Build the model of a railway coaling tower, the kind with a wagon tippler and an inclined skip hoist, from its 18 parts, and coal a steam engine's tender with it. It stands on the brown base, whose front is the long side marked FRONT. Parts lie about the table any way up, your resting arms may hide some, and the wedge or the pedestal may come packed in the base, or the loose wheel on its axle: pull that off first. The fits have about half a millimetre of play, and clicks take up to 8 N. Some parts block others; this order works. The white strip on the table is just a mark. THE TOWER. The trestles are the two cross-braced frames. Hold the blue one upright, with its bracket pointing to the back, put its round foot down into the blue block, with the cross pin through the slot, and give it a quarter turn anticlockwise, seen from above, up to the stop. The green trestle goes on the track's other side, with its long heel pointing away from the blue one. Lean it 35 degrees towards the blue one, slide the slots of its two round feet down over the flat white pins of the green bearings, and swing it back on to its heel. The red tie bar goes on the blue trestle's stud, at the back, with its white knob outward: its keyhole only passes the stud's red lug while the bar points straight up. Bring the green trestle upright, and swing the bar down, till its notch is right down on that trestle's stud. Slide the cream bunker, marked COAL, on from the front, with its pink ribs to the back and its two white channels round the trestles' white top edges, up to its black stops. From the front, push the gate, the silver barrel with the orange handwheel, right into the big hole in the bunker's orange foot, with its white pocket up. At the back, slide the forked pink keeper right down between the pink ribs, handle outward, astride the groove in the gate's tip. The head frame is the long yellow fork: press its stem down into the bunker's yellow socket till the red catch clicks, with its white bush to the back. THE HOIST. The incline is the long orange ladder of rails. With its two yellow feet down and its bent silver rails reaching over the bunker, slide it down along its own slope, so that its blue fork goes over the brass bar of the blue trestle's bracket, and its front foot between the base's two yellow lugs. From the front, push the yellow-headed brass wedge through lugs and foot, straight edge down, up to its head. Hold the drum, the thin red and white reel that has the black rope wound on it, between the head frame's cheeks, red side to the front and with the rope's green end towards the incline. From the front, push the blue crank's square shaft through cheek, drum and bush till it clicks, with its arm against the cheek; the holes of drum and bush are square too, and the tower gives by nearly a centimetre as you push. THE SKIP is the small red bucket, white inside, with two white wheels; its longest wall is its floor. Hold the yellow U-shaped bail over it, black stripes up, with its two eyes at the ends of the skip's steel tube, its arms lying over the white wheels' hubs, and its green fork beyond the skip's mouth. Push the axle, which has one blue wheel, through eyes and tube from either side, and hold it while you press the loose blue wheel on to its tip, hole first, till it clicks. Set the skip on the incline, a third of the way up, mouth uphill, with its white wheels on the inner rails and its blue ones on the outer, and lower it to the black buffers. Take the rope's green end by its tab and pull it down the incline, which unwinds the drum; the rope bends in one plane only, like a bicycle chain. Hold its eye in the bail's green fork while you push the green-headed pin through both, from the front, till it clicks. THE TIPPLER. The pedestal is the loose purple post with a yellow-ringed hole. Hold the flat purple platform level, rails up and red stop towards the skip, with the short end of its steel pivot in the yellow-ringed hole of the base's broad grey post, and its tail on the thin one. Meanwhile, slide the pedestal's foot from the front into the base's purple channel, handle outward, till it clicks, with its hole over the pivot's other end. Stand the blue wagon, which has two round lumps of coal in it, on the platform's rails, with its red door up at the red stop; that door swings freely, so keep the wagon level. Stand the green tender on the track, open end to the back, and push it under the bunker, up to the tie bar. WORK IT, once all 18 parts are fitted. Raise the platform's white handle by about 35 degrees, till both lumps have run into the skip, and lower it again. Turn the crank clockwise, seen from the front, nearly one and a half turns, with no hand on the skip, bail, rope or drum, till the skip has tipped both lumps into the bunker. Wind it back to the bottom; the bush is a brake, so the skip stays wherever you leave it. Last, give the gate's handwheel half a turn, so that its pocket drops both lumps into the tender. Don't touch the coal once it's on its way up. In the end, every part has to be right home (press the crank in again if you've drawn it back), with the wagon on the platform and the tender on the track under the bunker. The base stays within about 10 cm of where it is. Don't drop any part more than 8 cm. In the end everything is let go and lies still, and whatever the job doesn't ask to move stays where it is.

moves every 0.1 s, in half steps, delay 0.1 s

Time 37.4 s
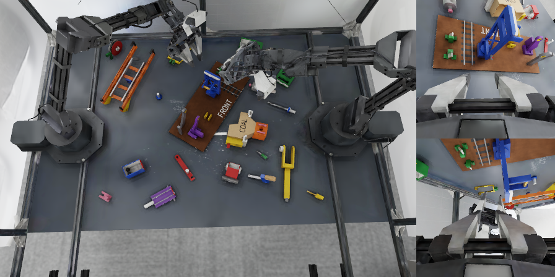C573 R509701377451576542430495428026 L483724387546564438448463423043

R574530548483540493500
R578532546483542493500
R578534541483542493500
R580534538485542494500
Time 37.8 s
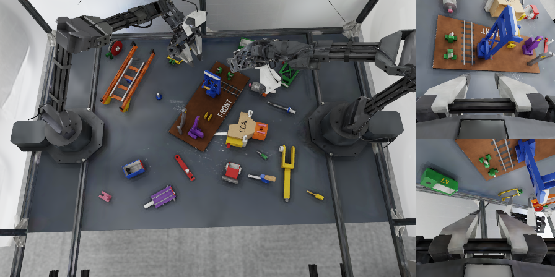C573 R521706386464582545415491449026 L483724387546564439448463423043

R581532536485542494500
R581530532485542494500
R581528527485542494500
R583530524485542494500
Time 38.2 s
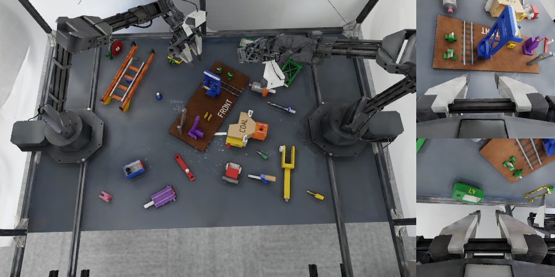C573 R533710392478586546404490473026 L483724387546564439448463423043

R582530521487544495500
R583530516487544495500
R583528512487542495500
R584526510488542493500
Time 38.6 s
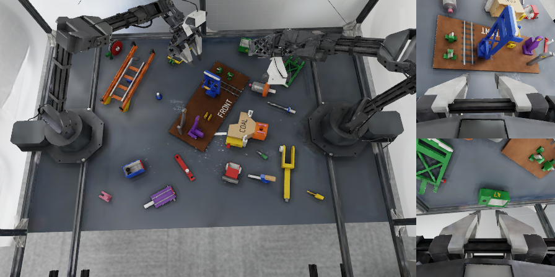C573 R546714396491590543401490500026 L483724387546564439448463423043

R583526507488544493500
R584528501488544493500
R583526498487542495500
R584526494487542495500
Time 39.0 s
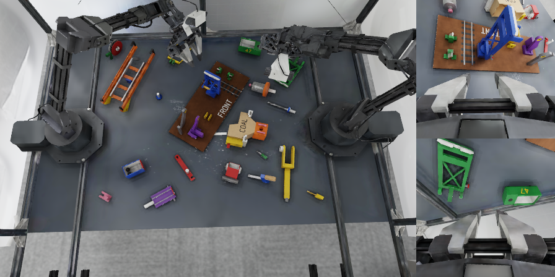C573 R559717398504592539404493526026 L483724387546564439448463423043

R580524492487544495500
R556520490490528494500
R550516489491526495500
R549518486491526495500
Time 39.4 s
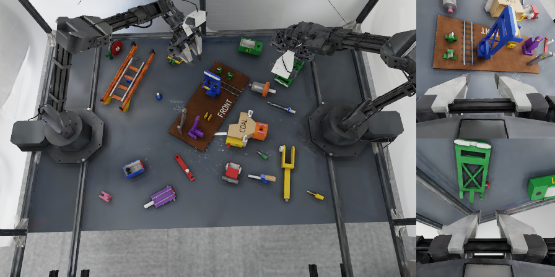C573 R568719398512594533411496545026 L483724387546564439448463423043

R553520486491528495500
R539516487493518496500
R525520491495510497500
R520526493495506497500
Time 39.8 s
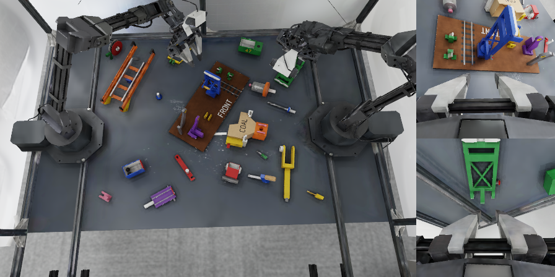C573 R574721398517594529417498555026 L483724387546564439448463423043

R519530495496504495500
R517532494496504495500
R517530494496504495500
R517530494495502497500
